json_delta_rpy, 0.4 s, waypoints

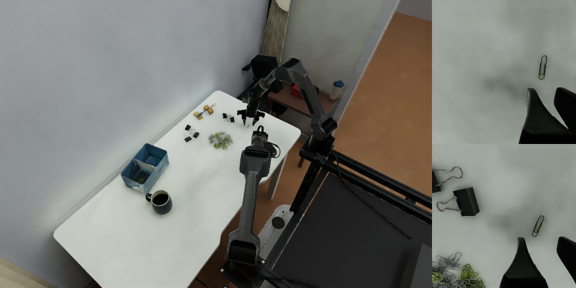R 381 -377 36, 5 2 -100, -85 -52 -5, 41. L 201 -139 42, 0 -3 -100, -87 50 -1, 25. Camera -98 575 1120, 38 -51 -77, -80 -60 0

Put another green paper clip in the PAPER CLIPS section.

{"right": {"position": {"x": 1.5, "y": -4.2, "z": -1.1}, "rotation": {"roll": 0.1, "pitch": 0.3, "yaw": -1.2}, "grip": 0.42}, "left": {"position": {"x": -4.2, "y": 2.6, "z": -6.8}, "rotation": {"roll": 1.8, "pitch": 0.1, "yaw": 0.0}, "grip": 0.26}}
